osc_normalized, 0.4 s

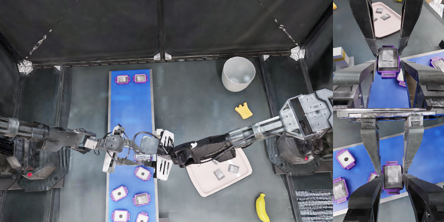R -26 82 119, 15 71 -68, 97 -22 -2, 28. L -22 103 107, -20 -83 -52, -97 24 1, 37. Camera -238 21 1019, 39 -2 -92, -6 -100 0

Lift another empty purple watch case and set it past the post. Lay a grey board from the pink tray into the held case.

[-0.002, -0.001, 0.001, 0.000, 0.000, 0.000, 0.23, 0.000, 0.000, 0.000, 0.000, 0.000, 0.000, 0.16]
